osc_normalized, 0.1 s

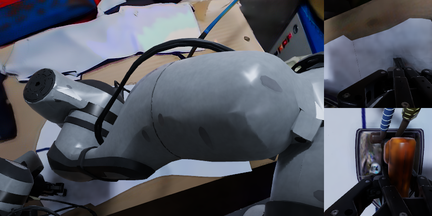R 393 101 123, -4 -15 -99, -97 25 0, 32. L 307 290 15, -16 -32 -93, 30 88 -36, 0. Camera 135 23 857, 37 -13 -92, -34 -94 0

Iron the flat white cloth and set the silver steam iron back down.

[-0.081, -0.113, 0.008, 0.003, -0.005, -0.033, 1.00, 0.000, 0.000, 0.000, 0.000, 0.000, 0.000, 1.00]
